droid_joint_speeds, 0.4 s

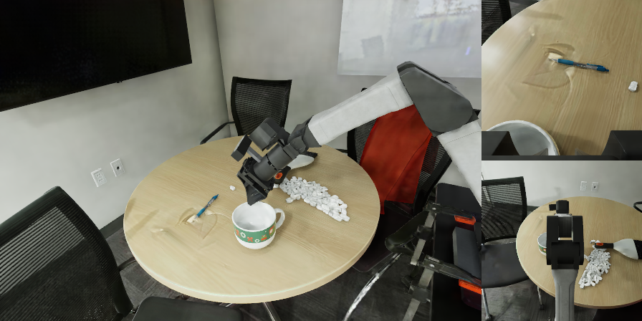R joints 9 127 93 -12 -6 -7, 544 101 97, 67 22 -71, 32 -95 1, 32. Camera 214 567 548, 53 -69 -49, -82 -56 -10

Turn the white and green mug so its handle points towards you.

[0.00, 0.00, 0.00, -0.01, 0.00, 0.00, 0.57]
